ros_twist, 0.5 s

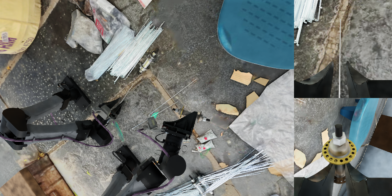R 487 -198 176, 71 50 -50, 41 29 86, 16. L 205 41 27, 87 17 -47, 20 -98 1, 23. Camera 654 -82 758, -41 6 -91, 69 -64 -35

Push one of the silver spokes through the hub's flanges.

right_twist: {linear: {x: 0.000, y: 0.000, z: 0.000}, angular: {x: 0.01, y: 0.00, z: 0.01}}
right_gripper: {position: 0.000}
left_twist: {linear: {x: 0.000, y: 0.000, z: -0.020}, angular: {x: 0.00, y: 0.00, z: 0.00}}
left_gripper: {position: 0.024}
